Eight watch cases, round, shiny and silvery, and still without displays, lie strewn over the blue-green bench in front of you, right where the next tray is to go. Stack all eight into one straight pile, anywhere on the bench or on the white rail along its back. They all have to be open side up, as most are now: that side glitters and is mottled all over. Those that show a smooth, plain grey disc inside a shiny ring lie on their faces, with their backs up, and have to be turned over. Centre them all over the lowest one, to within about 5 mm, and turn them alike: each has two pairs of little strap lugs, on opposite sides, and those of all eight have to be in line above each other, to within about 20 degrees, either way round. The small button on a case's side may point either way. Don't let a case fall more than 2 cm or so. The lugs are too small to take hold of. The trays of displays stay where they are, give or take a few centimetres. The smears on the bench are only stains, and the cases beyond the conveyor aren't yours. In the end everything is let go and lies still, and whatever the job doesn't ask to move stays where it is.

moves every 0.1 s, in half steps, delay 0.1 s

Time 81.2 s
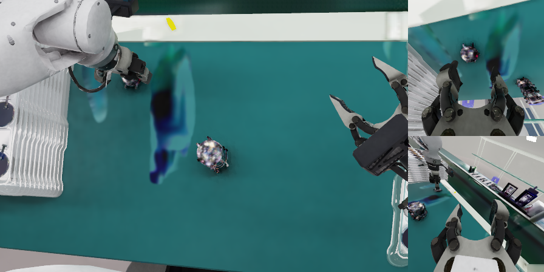C576 R524651296437501578573465559066e586593197 L428702319499600500599501483065e370609273

L489508513500480498500
L489510511500480498500
L491508511500484500500
L495504507500490500500
L500506502
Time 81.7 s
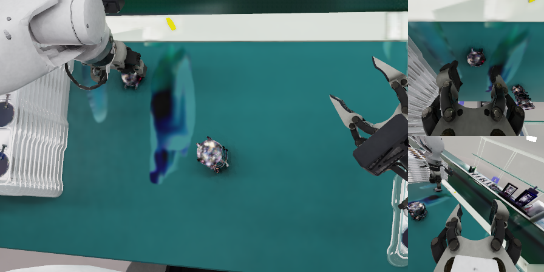C576 R524651296437501578573465559066e586593197 L425704321499600500600501496065e370611272

L502510500
L502512500
L504510500
L502506500
hold
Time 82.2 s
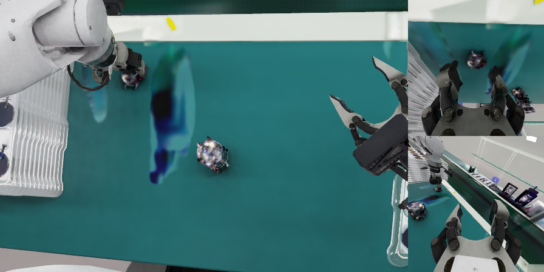C576 R524651296437501578573465559066e586593197 L425707321499600499600501497065e370613272

hold
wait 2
L502514502
L500528504
L500530500
L500526498
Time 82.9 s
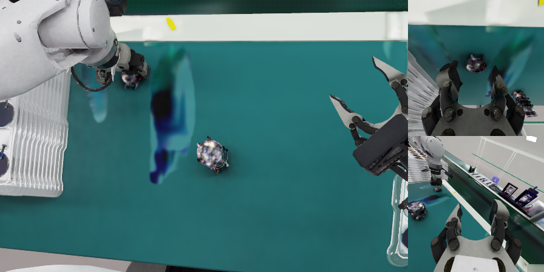C576 R524651296437501578573465559066e586593197 L426711322500600500600500497065e372614272

L500516498
L500508498
L500502500500502500489
L500502500500502500489
L498502500500500500493
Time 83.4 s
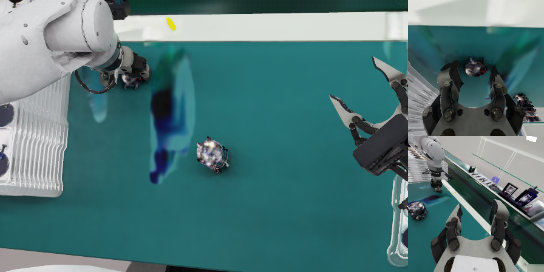C576 R524651296437501578573465559066e586593197 L426713321500600499600500496055e373616272

hold
hold
hold
L500500502500500500460
L500500502500500500460
L500500500500500500460
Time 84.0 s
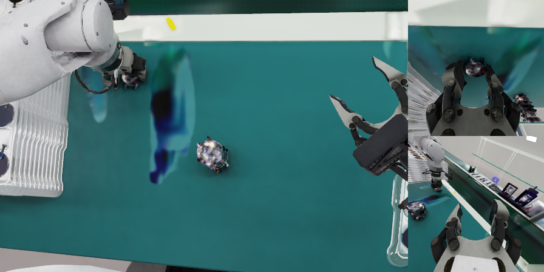C576 R524651296437501578573465559066e586593197 L426713322500600499600500496044e373615272

L502500500500500500460
L504486498500508500460
L506472495500514500490
L509468491500526500490
L514472484500534500490
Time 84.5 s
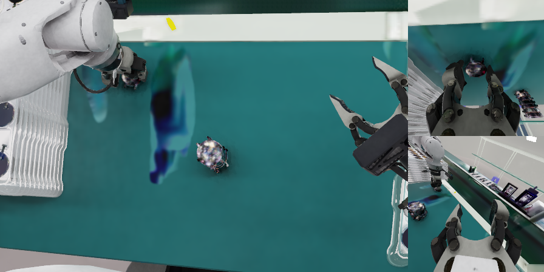C576 R524651296437501578573465559066e586593197 L428708320500600499598500482044e372612273

L520476480500538502490
L520478480502538502490
L522478477502538500490
L519480476500538500490
L520480478500538500490
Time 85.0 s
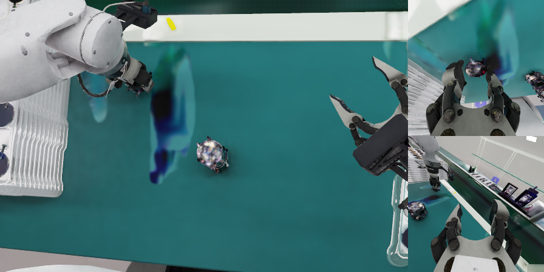C576 R524651296437501578573465559066e586593197 L433704314500600500588500452044e372608274

L522480479500538500490
L522480477500538502490e504494504
L524482477500538502490e506494503
L529482475500538498490
L525482475500538500490
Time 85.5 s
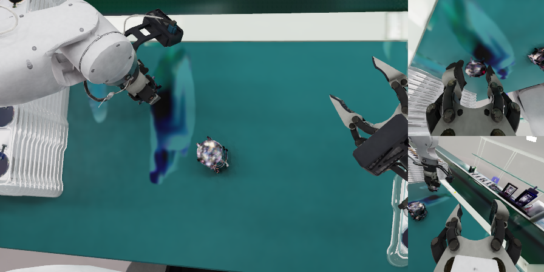C576 R524651296437501578573465559066e586593197 L439699307500600500563500422044e373605276

L523482475500538500490
L526482477500538500490
L524482477500538500490
L525484475500538500490
L523484475500538502490
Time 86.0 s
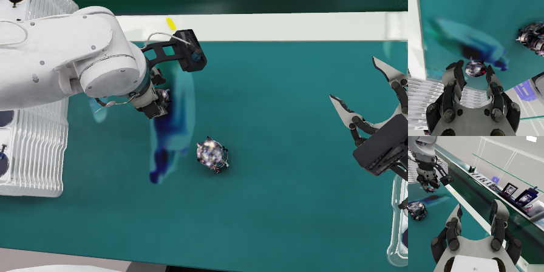C576 R524651296437501578573465559066e586593197 L445695300500600500532500405044e376601278

L525484475502538500490
L526482477502538500490
L525484475500538500490
L525484475500538500490
L523484475500538500490
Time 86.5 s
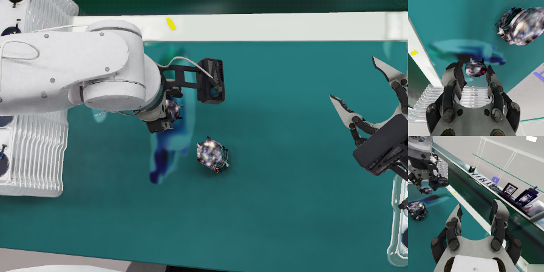C576 R524651296437501578573465559066e586593197 L451691294500600500500500400044e379598279

L526484477500538500490e523476509
L526484477502538500490e525476509
L526484477502538502490
L525486475500538500490
L525486475500538500490
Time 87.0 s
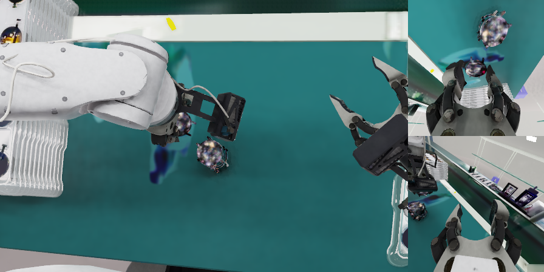C576 R524651296437501578573465559066e586593197 L457687288500600500466500406044e385594281

L525486475500538500490
L527486475500538500490
L525486475500538500490
L516492484502522500490
L515494486502518500490
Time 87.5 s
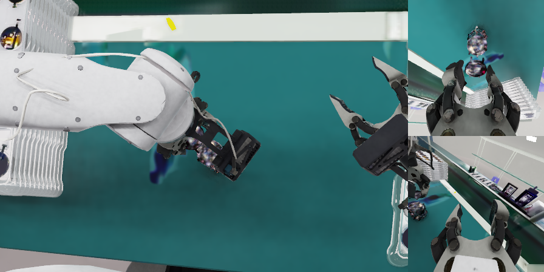C576 R524651296437501578573465559066e586593197 L463684282500600501437500422044e390592282

L515492486500524500490
L516492484500524500490
L509494493500512500490
L509496491500510500490
L511498491500514500490
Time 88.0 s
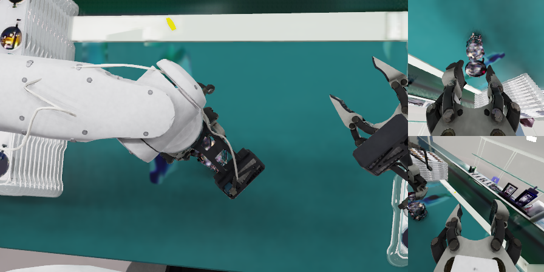C576 R524651296437501578573465559066e586593197 L465683279499600501427500432044e393591282

L513498489500516498490
L511498491500514498490
L509498491500512500490
L509498491500510500490e516482502
L506498495e512482501
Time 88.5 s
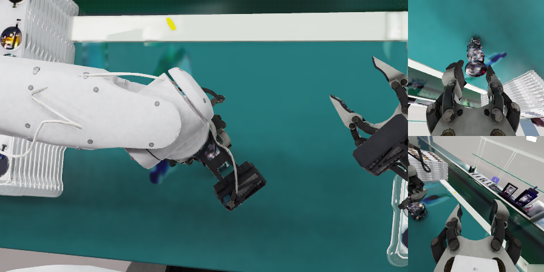C576 R524651296437501578573465559066e586593197 L468683276500600500419500441044e395591282

hold
hold
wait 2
L502504500
L502510500
L500514500
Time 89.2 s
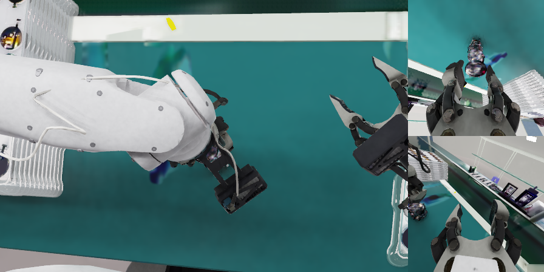C576 R524651296437501578573465559066e586593197 L468683277500600501419501442044e396589282

L498514498
L500508498e508492501
Le508488501
L498500504
hold
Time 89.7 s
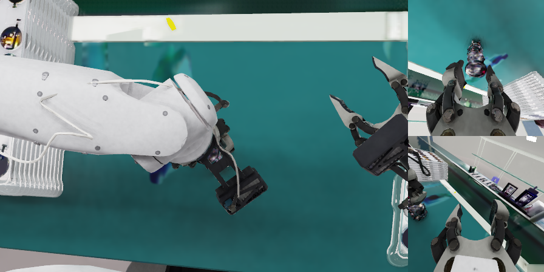C576 R524651296437501578573465559066e586593197 L468685276500600501419501442044e397590282

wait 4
L498518500
L498536502
L498538500
L500528498
L500516498
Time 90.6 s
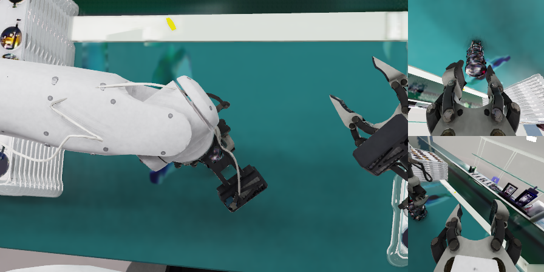C576 R524651296437501578573465559066e586593197 L467692277500600501419500441044e398592282

L500510500e512488501
L502504500e512486501
hold
hold
hold
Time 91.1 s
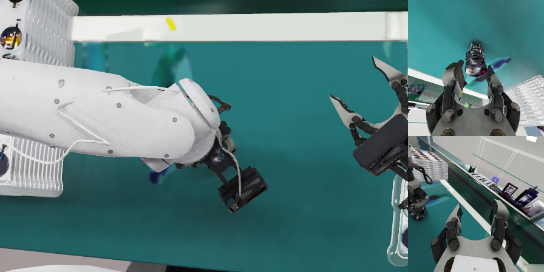C576 R524651296437501578573465559066e586593197 L467692277500600501419501442044e399591282

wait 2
L500500500500500500522
L500500500500500500522
L500482500500500500518
L500462500
L494434499500500500540e486446504
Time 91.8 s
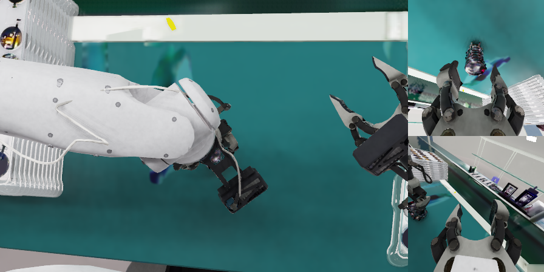C576 R524651296437501578573465559066e586593197 L467687276499600500419500441071e396586282

L485418496500500500540e476432503
L469408489502502498540
L456406483502502498523
L447406478502500500511
L447406478
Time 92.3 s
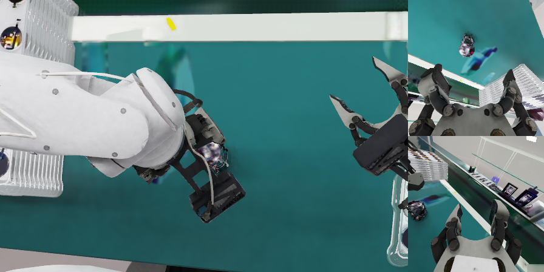C576 R524651296437501578573465559066e586593197 L457665271499600500419499441119e389573281

L468444487
L492482499e481494496
hold
hold
hold
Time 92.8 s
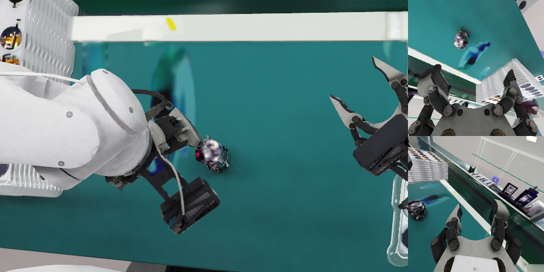C576 R524651296437501578573465559066e586593197 L454660271500600501419500441119e383567280

hold
hold
hold
hold
hold
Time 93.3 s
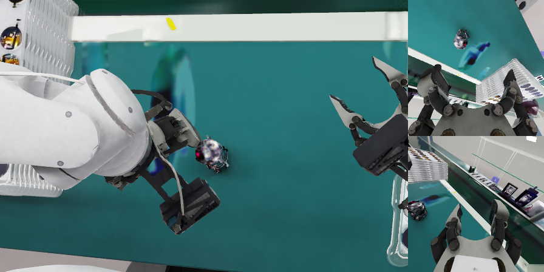C576 R524651296437501578573465559066e586593197 L454660270500600501419500442119e383567280

hold
hold
hold
hold
hold
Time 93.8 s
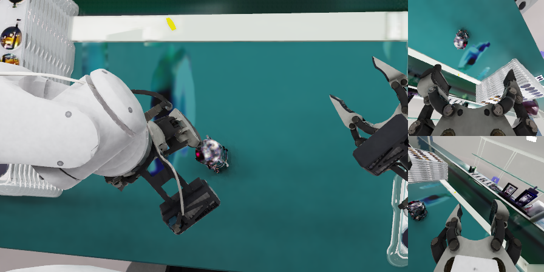C576 R524651296437501578573465559066e586593197 L454660270500600501419500442119e383567280

hold
